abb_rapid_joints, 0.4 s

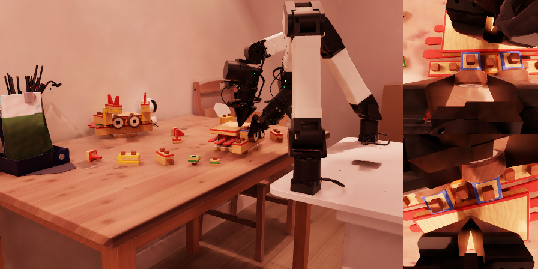R joints 46 125 105 -62 12 53, 348 -4 92, 23 -3 -97, 15 99 0, 0. L joints -60 106 64 -27 -37 121, 285 19 73, 64 7 -76, 10 -100 0, 51. Camera -296 1139 334, 56 -80 -21, -82 -58 0
T_ROB_R: MoveAbsJ [45.5,124.6,105.1,-61.8,12.1,53.1], vmax, fine, tool0;
T_ROB_R: g_MoveTo 0.0;
T_ROB_L: MoveAbsJ [-60.0,106.1,63.7,-27.3,-37.1,120.9], vmax, fine, tool0;
T_ROB_L: g_MoveTo 51.0;

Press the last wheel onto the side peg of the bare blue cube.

T_ROB_R: MoveAbsJ [45.2,124.8,105.3,-62.0,12.9,53.2], vmax, fine, tool0;
T_ROB_L: MoveAbsJ [-61.1,104.2,64.0,-30.4,-36.9,119.4], vmax, fine, tool0;
T_ROB_L: g_MoveTo 66.0;
